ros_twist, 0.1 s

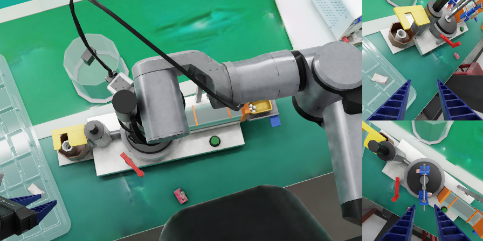R 352 12 201, 16 10 -98, 54 -84 0, 36. L 273 290 137, 24 -67 -70, -51 -70 49, 50. Camera 138 21 1119, 22 -7 -97, -29 -96 0

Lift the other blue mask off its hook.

right_twist: {linear: {x: 0.171, y: 0.113, z: -0.019}, angular: {x: 0.00, y: 0.00, z: 0.00}}
right_gripper: {position: 0.036}
left_twist: {linear: {x: 0.000, y: 0.000, z: 0.000}, angular: {x: 0.00, y: 0.00, z: 0.00}}
left_gripper: {position: 0.050}
